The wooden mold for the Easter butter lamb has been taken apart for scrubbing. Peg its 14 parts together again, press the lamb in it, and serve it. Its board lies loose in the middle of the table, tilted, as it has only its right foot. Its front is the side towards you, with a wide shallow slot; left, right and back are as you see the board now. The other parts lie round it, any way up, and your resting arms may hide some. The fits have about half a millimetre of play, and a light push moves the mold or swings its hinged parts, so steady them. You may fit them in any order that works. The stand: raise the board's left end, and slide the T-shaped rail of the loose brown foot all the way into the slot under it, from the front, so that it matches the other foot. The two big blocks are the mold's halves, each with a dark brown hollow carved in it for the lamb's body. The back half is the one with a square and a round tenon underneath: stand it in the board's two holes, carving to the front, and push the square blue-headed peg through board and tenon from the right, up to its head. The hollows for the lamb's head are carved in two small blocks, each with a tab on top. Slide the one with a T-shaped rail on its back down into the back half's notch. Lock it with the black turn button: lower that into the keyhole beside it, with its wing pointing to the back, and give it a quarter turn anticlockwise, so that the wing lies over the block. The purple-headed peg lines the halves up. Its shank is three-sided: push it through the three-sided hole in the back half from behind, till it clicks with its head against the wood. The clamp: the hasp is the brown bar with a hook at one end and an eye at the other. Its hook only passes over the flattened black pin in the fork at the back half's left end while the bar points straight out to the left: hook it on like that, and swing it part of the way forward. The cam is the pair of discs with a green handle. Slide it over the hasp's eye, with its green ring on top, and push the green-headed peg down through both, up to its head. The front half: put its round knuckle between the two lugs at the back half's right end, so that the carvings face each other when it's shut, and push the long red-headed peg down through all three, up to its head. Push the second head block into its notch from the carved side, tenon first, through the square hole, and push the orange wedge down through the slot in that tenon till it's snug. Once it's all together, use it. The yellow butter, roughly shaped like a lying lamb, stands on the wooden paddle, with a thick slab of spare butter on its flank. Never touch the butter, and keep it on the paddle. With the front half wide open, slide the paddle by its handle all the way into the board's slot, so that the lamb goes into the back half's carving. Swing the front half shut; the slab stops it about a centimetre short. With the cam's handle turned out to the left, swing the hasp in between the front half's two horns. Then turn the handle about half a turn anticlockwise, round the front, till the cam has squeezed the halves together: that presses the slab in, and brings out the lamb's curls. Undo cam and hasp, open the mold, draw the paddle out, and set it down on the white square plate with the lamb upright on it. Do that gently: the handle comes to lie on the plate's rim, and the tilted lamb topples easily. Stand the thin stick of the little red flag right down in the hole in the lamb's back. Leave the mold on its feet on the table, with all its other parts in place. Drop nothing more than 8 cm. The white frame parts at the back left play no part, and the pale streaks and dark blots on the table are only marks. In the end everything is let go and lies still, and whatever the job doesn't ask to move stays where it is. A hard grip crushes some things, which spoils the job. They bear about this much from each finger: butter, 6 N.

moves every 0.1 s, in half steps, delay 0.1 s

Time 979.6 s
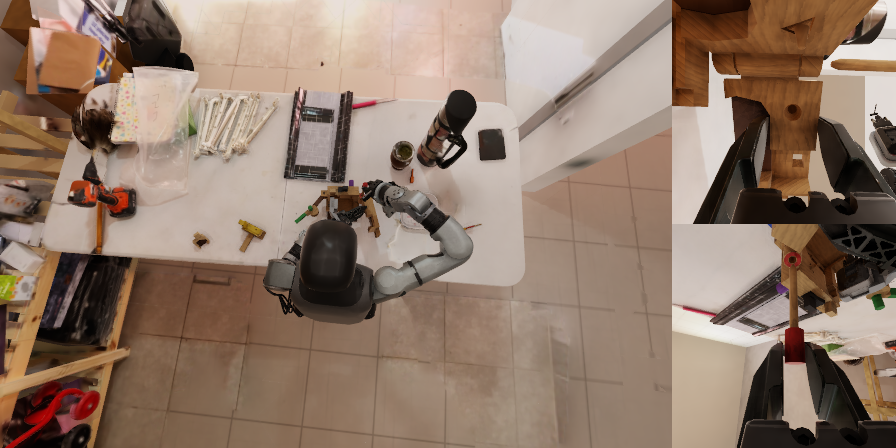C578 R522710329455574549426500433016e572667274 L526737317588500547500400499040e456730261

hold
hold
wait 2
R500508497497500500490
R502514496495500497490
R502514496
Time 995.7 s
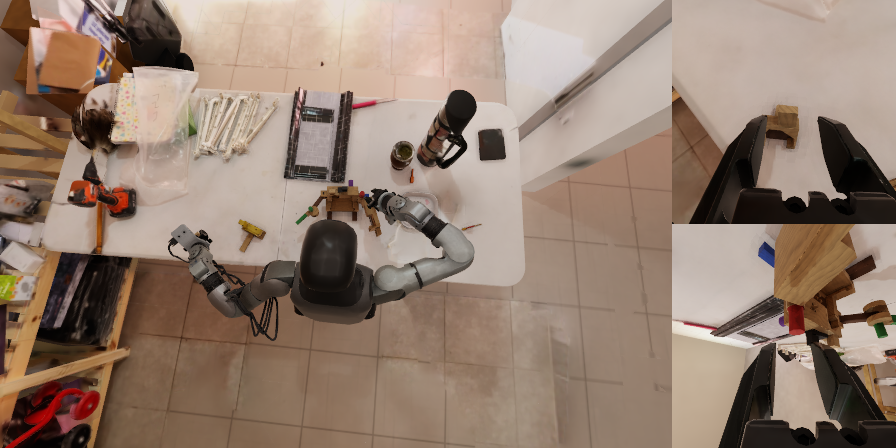C578 R526722326455574549426500433028e574671271 L374743294451570552574501567042e425706238

hold
L489516506500508503500
L478530510501514504500
L474544519500512503500
L476546525498506501500
L481540521
L487534513
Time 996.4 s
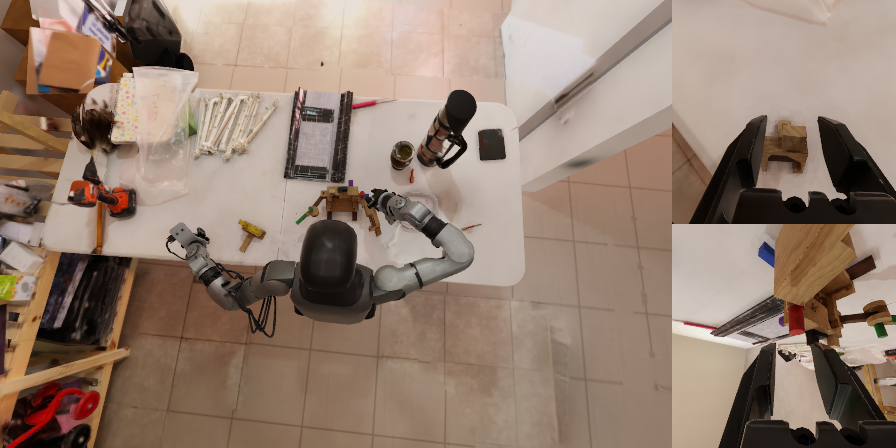C578 R526722326455574549426500433028e574671271 L368749298452568556577501564042e423706243

L494524505
L498514504
L503508503
L504506505
L507504505499504498465
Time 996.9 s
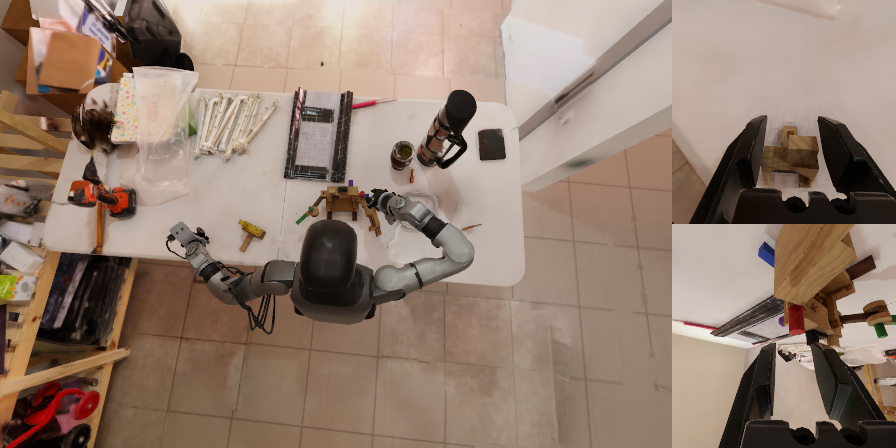C578 R526722326455574549426500433028e574671271 L366752299452568555577502564042e423707247

L507504505499504498465
L504502505499502498479
L503502503499500498488
L503502500500500500488
L502502499500500500488
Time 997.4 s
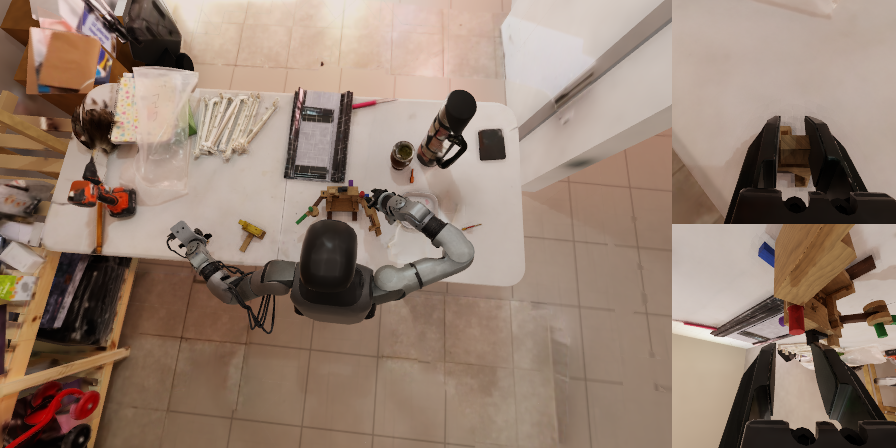C578 R526722326455574549426500433028e574671271 L367752300453569555578502563020e423707247

hold
hold
hold
hold
R499486508499510518528 L503460495
R495470517499520537528 L507418492
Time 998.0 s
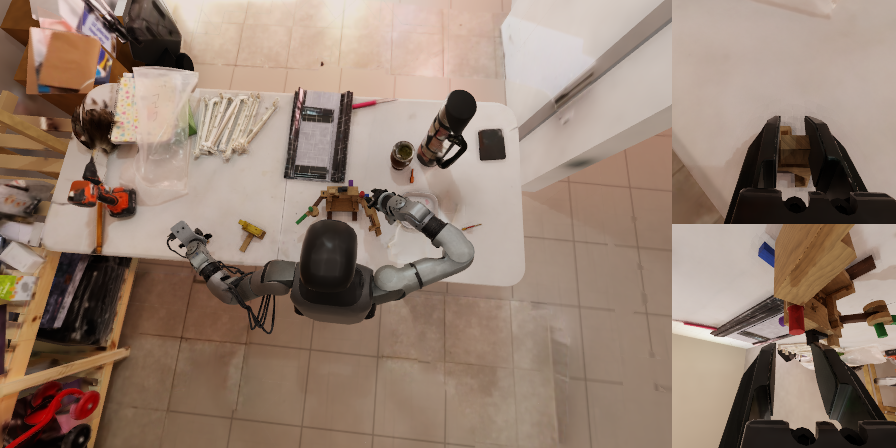C578 R526722326455574549426500433028e574671271 L367752300453569555578502563020e423707247

R495460519495528558516 L497398497509490514490
R496456521493530568500 L489400506517480527490
R503464513488526574500 L490438503513482523490
R508468507488522577500 L491462502507492512490
R522482495485522577500 L493482501504498505490
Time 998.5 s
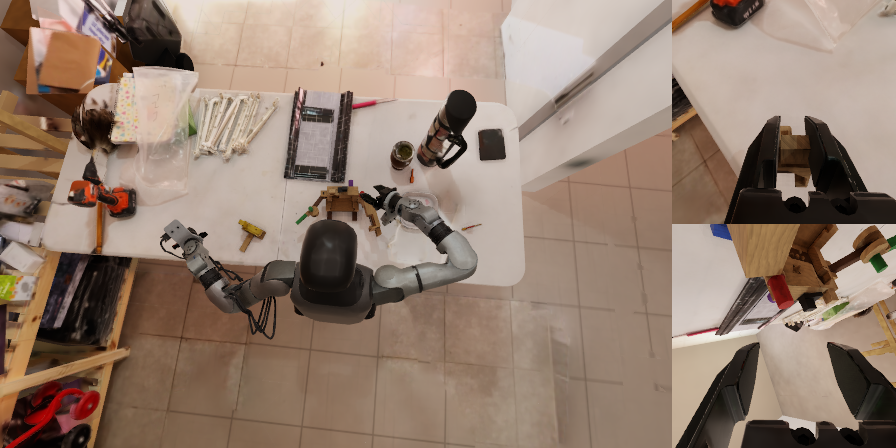C578 R525717327435554554424460449056e577673265 L367737297442562552572509569020e424705241

R531494488485520577500 L494488499
R549520468484522575500 L494488502
R564538456484526572500 L494488502
R571560435482530561500 L496492501
R572572424482532551500 L498494501
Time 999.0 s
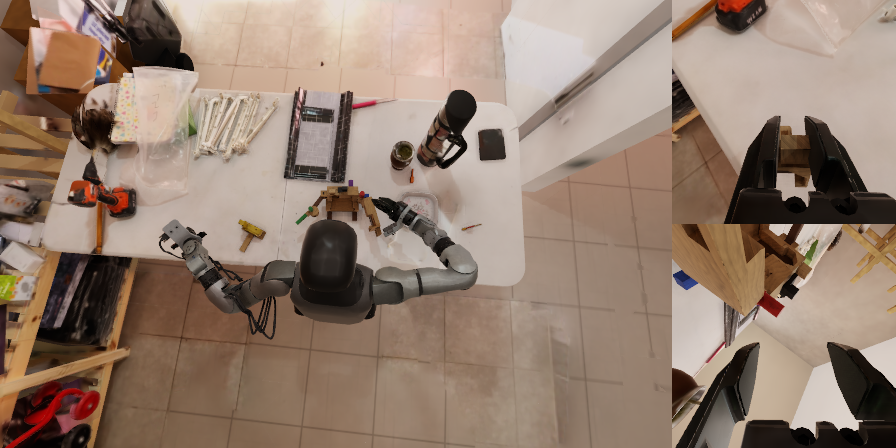C578 R533721320424520561454417470056e579678259 L366736297441561552571509570020e424705241

R562580408480530542500 L498496501
R554584402478532536500
R536584391478534536500e494562445
R521584386480538539500e486574434
R502556411493536539500
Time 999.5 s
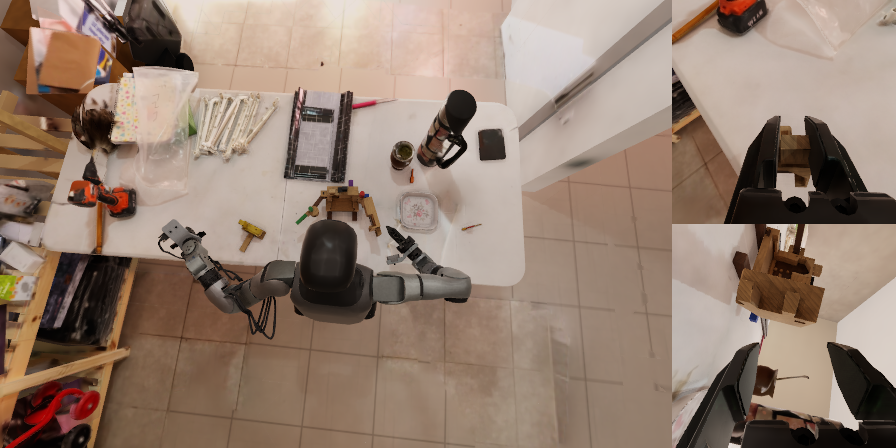C578 R543740298437507577481402494056e578690251 L366736297441561553571509570020e423705241

R491534438502532537500
R493520459499518521500
R500512474496508508500
R503508482
R499508483493500501500
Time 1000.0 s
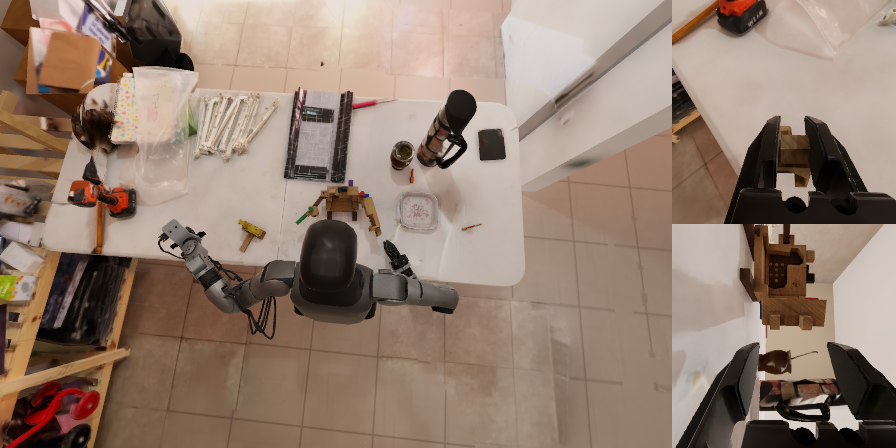C578 R542745290451494587500400494056e574701243 L366736298440561553571509570020e423705241

R497508484493498501500
R496508483493498501500
R496508485494498502500
R497504490
R498502494
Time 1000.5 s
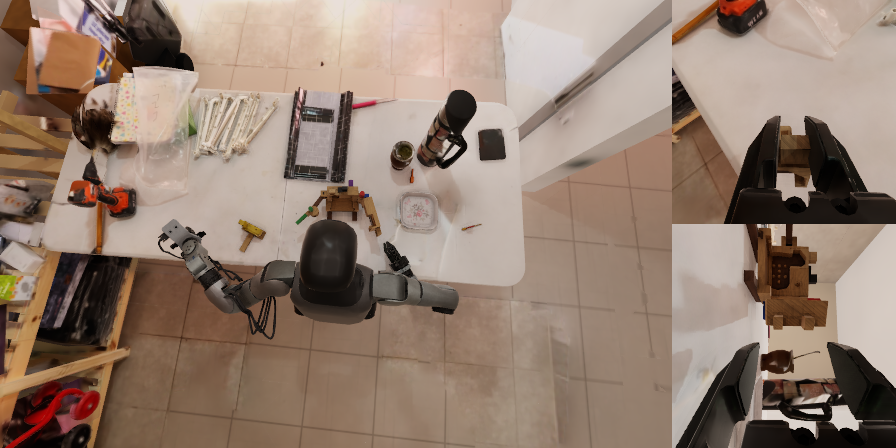C578 R542746289451496587500400496056e574701243 L366736298440561553571509570020e423705241

R499502496
hold
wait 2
R493496516
R485494535500502500500
R475492549
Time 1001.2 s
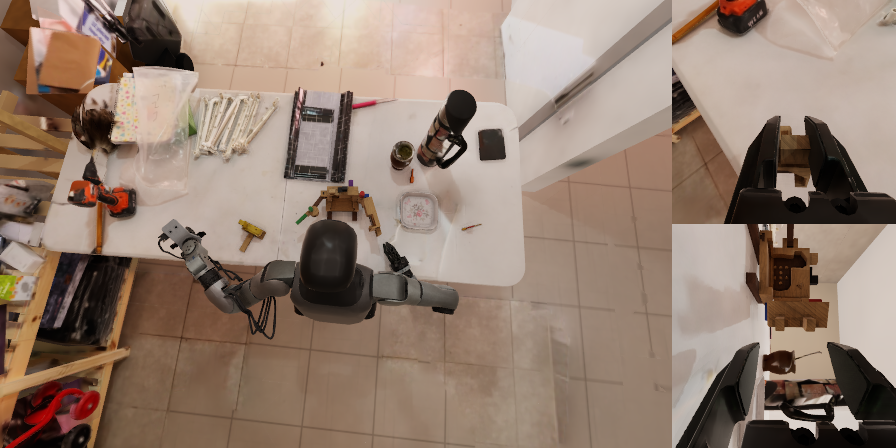C578 R541746289450497587500400497056e574701243 L366736297440561553571509570020e423705241

R474492554
R478494546
R483496537
R490496526
R494494518
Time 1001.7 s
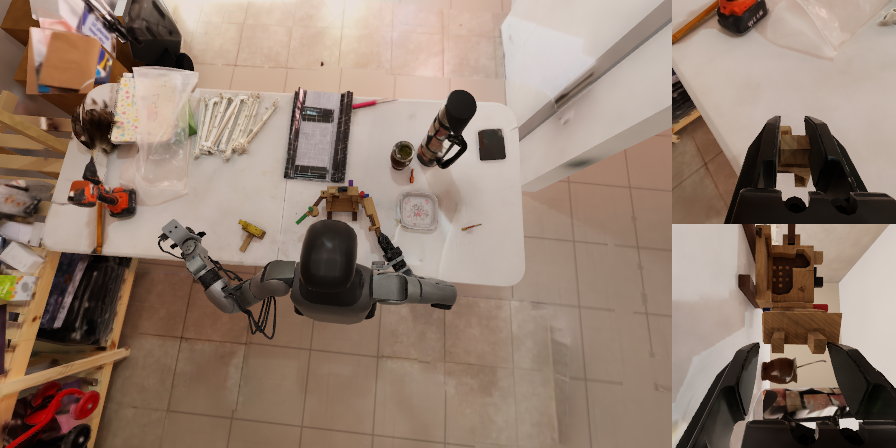C578 R537746297450498587500400498056e574702246 L366736297440561553571509570020e423705241

R497494513
R498492510
R499492511504502502473
R500492510503502500473
R500498510502502499485
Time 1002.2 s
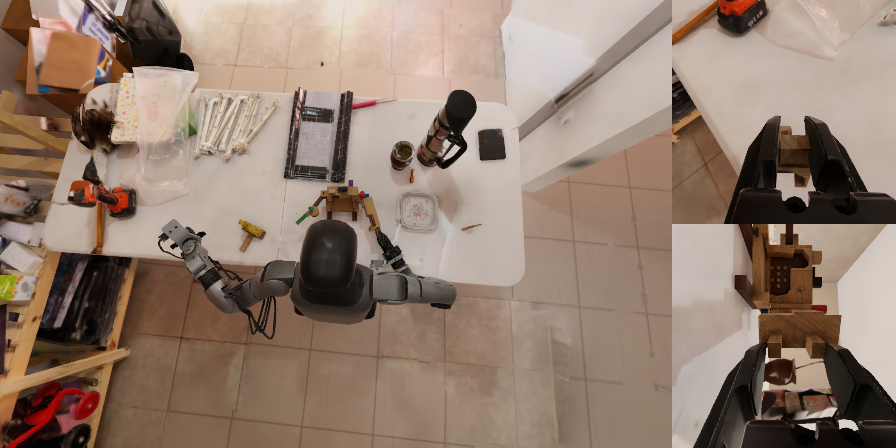C578 R536745298451497587501400497044e574703247 L366736297440561553571509570020e423705241

R499498508502502499487
R501498507502502499487
R503500503502500499487
hold
hold
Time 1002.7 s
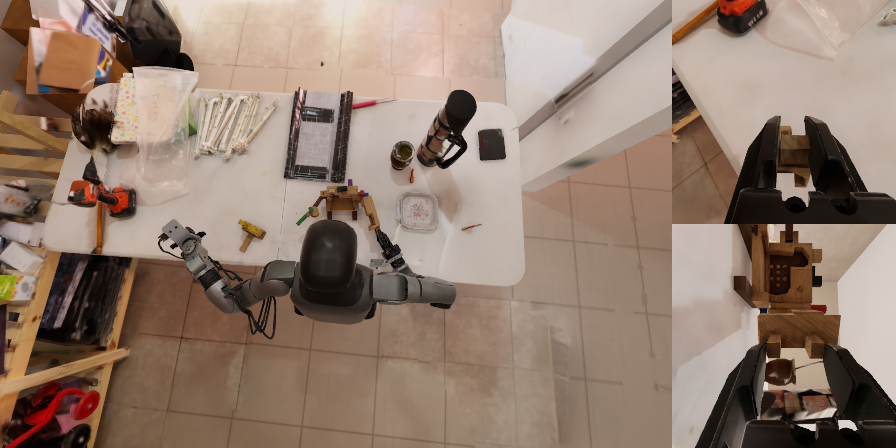C578 R536745299451497587501400497043e574703247 L366736297440561553571509570020e423705241

hold
hold
L522496534507514502490
L545494569517530505490
L577492602523546507490
L592492608523554507490
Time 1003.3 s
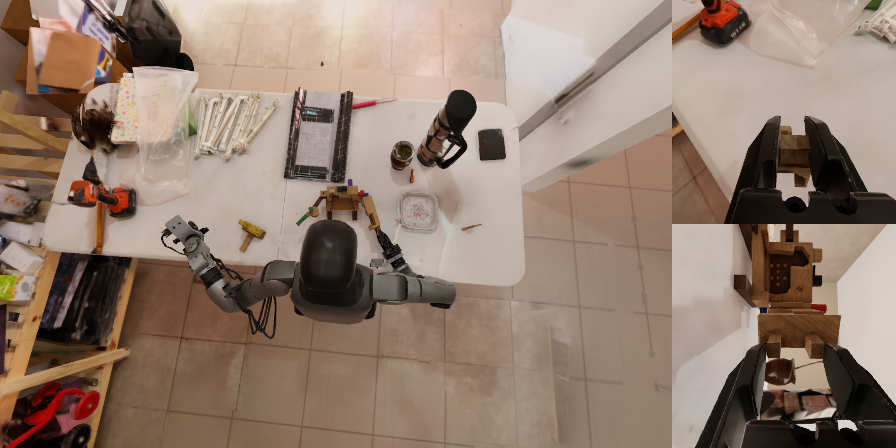C578 R536745299451497587500400496043e574703247 L370734305446556563578505563020e424706241

L606488605523554507490
L611486598522552505490
L619482589522550505490
L622480584522550505490
L630474578524550504490
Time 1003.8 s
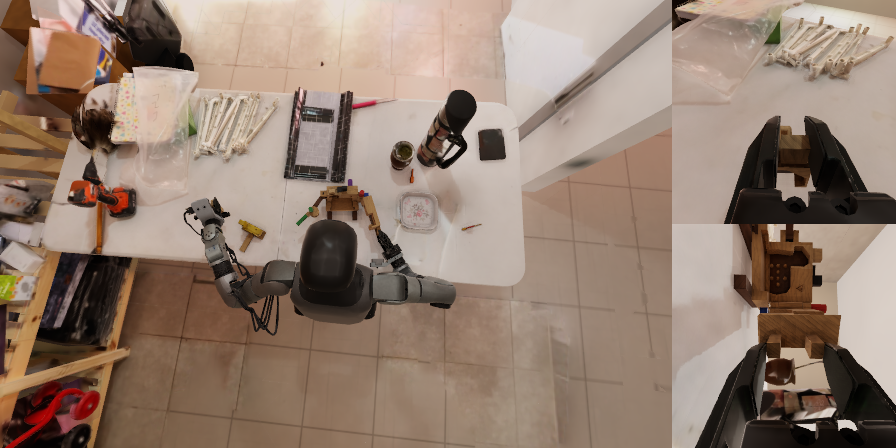C578 R536745299451497587500400496043e574703247 L390731325470542586594501533020e425710244

L635468571525550503490
L640462562527548501490
L644458553527548501490
L647452545528548500490
L648448537528548500490
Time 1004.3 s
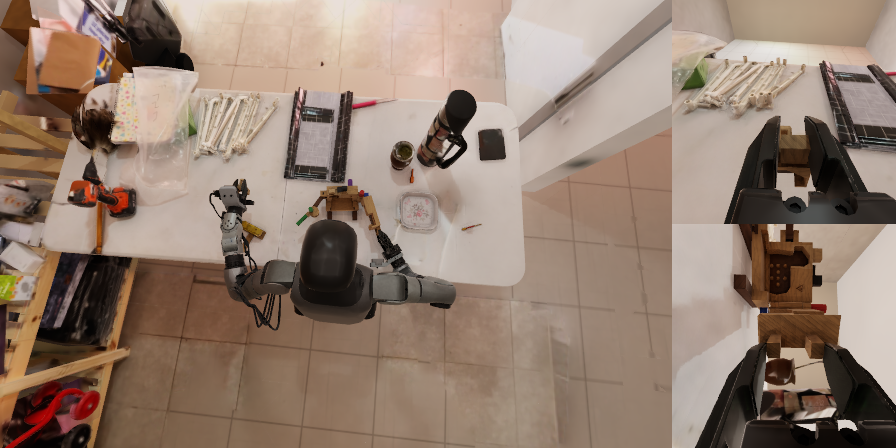C578 R536745299451497587500400496043e574703247 L421722341505521598600500495020e427714250

L648442524530546499490
L648438514530546499490
L648432501532546498490
L649430493533546496490
L646428480533548496490
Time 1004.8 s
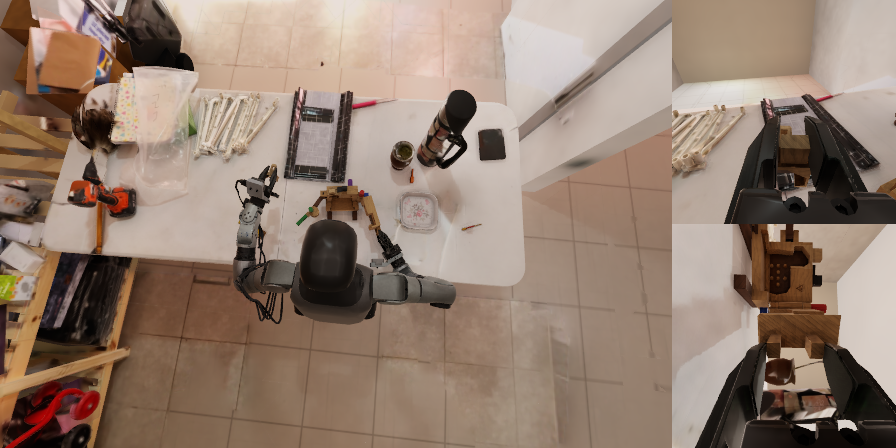C578 R536745299451497587500400496043e574703247 L448710345534502594594504466020e429717255

L644426471533548496490
L641428458533548496490
L639428446533548496490
L635436432533550496490
L633440423532550498490
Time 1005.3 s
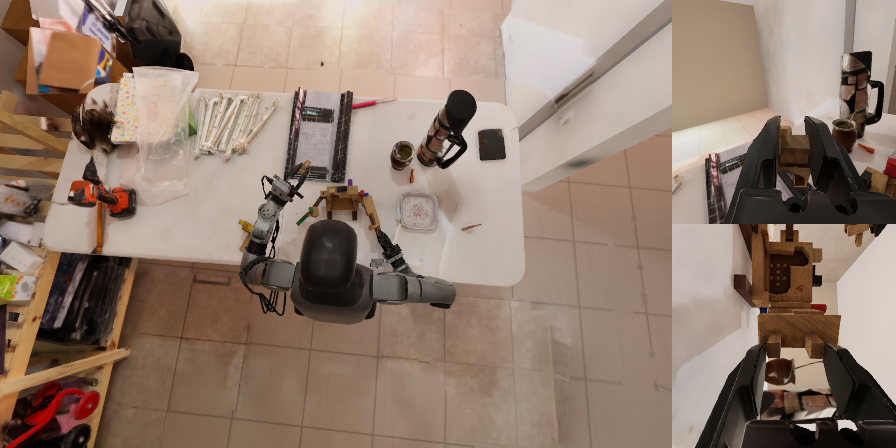C578 R536745299451496587500400496043e574703247 L480693338565477572576516437019e433720263

L632456411528552500490
L632466403525552503490
L628504404513550507490
L625532406502548512490
L610574423485538520490
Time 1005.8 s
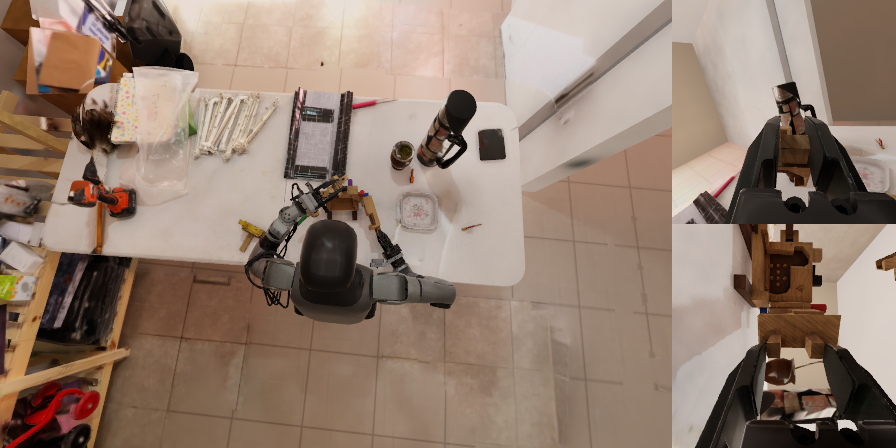C578 R536745299451496587500400496043e574703247 L504686322585469543552529420019e438721269

L596600435475530526490
L577622445466520531490
L565634453460514533490
L549626453461508531490
L539616453466506531490
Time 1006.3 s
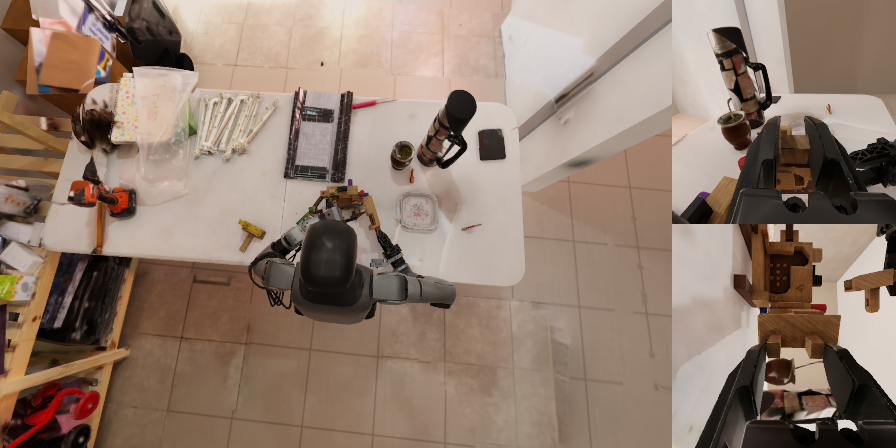C578 R536745299451496587500400496043e574703247 L523712309595497530530516406019e442724268

L527590457475506523490
L523570461481506518490
L517534473489506509490
L516510482496506501490
L513496487
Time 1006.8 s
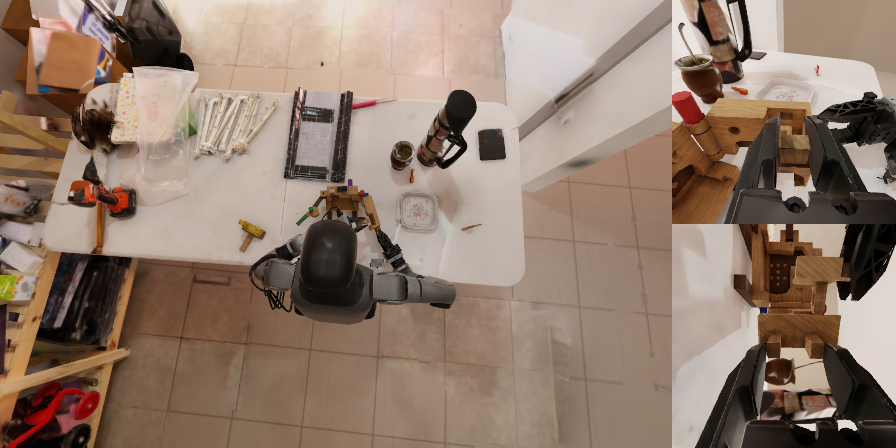C578 R536745299451496587500400496043e574703247 L525730304594518529528504404019e443725265

L513490487
L513488487
L514490489
L512490490
L506492495
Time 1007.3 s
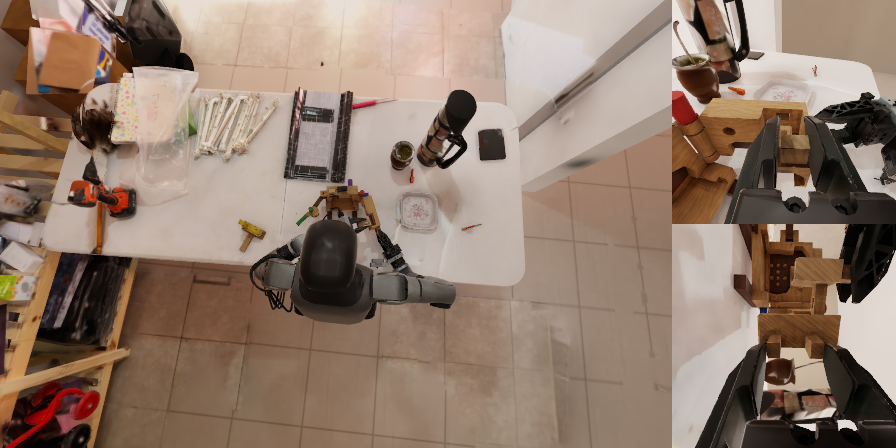C578 R536745299451496587500400496043e574703247 L526730303595517527527504404019e443726265

L502496496
hold
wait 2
L505496506503498500490
L507496512506494501490
L506498511506496501490
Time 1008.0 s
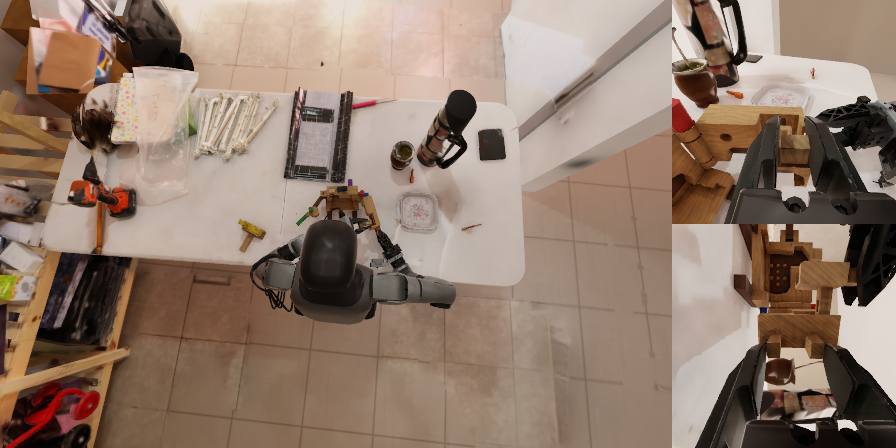C578 R536745299451496587500400496043e574703247 L527729303595516527527505404019e444726265

L502504506
L500504503
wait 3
L500502503
L500504503
L503502503
